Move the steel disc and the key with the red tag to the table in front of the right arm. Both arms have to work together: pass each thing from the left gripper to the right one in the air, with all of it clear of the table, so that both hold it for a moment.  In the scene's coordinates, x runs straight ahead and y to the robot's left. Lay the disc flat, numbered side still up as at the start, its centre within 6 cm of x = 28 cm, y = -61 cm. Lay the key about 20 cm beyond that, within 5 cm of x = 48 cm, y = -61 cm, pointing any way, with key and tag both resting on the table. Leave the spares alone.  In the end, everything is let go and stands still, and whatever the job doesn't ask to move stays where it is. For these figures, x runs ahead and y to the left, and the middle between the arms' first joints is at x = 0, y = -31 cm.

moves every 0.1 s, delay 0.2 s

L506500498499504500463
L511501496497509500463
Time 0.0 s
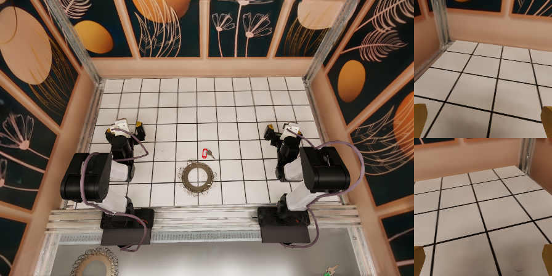C561 R587715384517525595598506481093 L415710380478520595597498523093

L520502492495516499480
L527500489494522500500
L531500487494526501500
L535504486492528501500
L537508484490529502500
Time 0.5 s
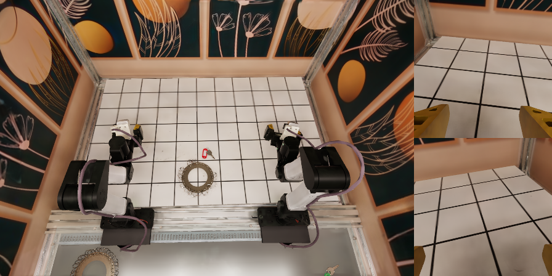C561 R587715384517525595598506481093 L420710379491523597599497510056

L538509484490530503500
L537508484490530503500
L537506484491531503500
L537501486493531504500
L537495488496531504500
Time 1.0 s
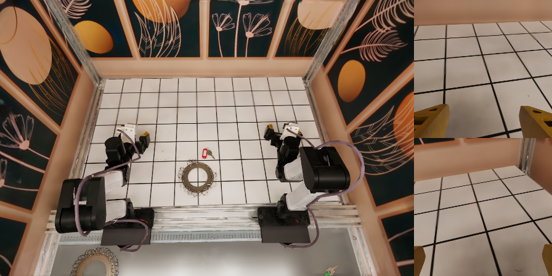C561 R587715384517525595598506481093 L432713373521535591598496479056

L536493488497531504500
L536494487497531505500
L536493486497531505500
L536494485497531505500
L537497483496531505500
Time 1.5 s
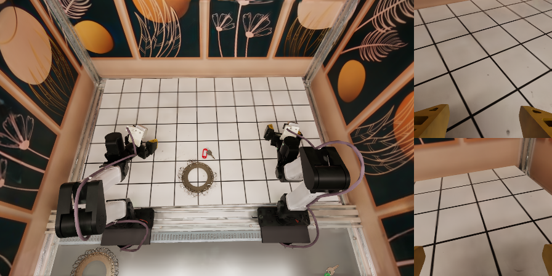C561 R587715384517525595598506481093 L443715368548544576585496448056

L538501481495532505500
L537503480495532506500
L536503479495531506500
L534502479496531506500
L534502478496531506500
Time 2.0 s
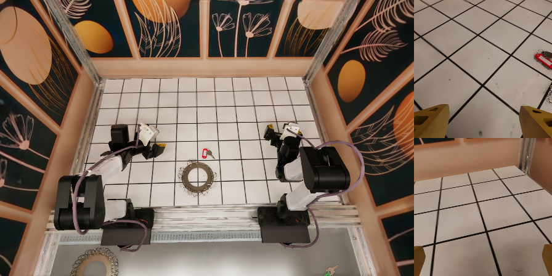C561 R587715384517525595598506481093 L455715365567552553563498423056

L533502478496531506500
L533502476496531505500
L531502476496530505500
L531503475496530505500
L530503475497530505500
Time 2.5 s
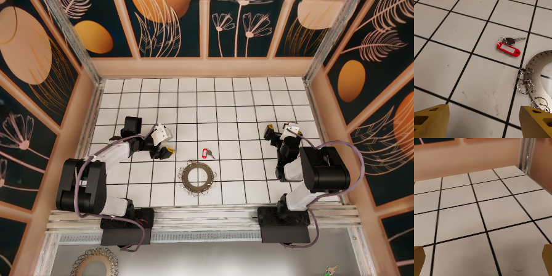C561 R587715384517525595598506481093 L467717360575560526533499406056

L530502475497530506500
L528503476497529506500
L527503476497528506500
L524506476498528507500
L523507475498528508500
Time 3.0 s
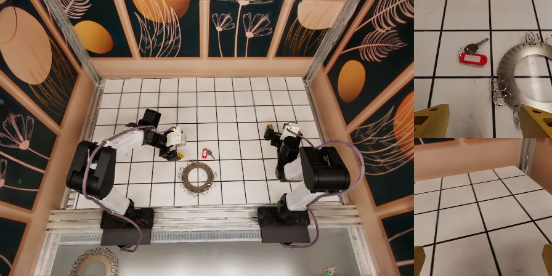C561 R587715384517525595598506481093 L481718355574567497494501400056

L522508476499528509500
L521508476499528509500
L519509477499527509500
L516508478498524508500
L510507480497519507500
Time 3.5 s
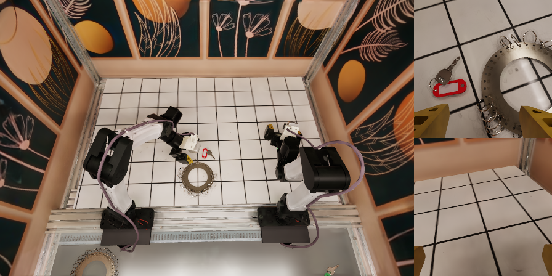C561 R587715384517525595598506481093 L492721350564574478464503407056

L506506481497517507500
L504505483497515506500
L504504484497513506500
L503504484497512505500
L501503485496510505500
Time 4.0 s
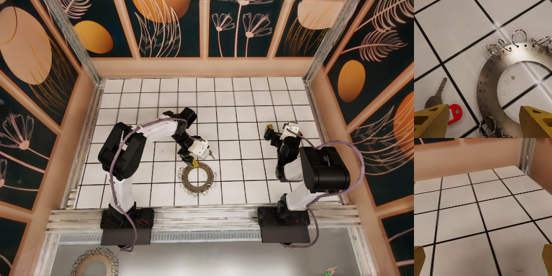C561 R587715384517525595598506481093 L498725347553578468445503417056

L501503486496510505500
L502503486496510505500
L501503486496509505500
L499501487495507504500
L496500488494505504500
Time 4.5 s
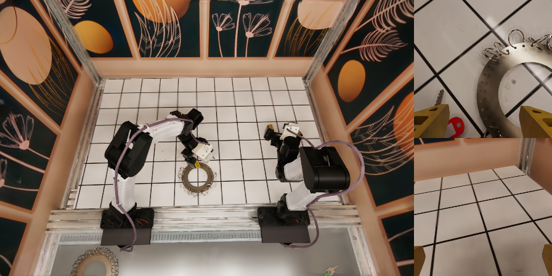C561 R587715384517525595598506481093 L501726346548580465436504423056

L495499489494503503500
L495499489494503503500
L495499489494503503500
L496499490495502503500
L497499491495501503500
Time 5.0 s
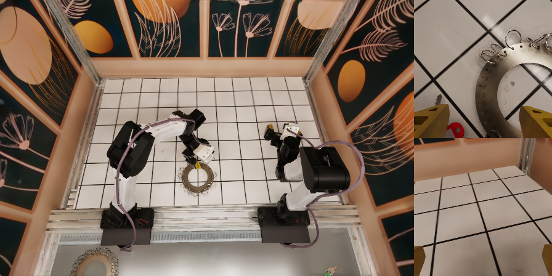C561 R587715384517525595598506481093 L501727345545581462433503426056

L497499492496501502500
L499499495
L499500498
hold
hold
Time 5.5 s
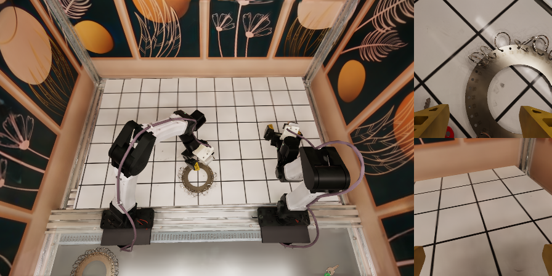C561 R587715384517525595598506481093 L500727343542581459432498427056

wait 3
L504502500
L506505500
L509512500
L511517501
L511515503
L509515504502498498500
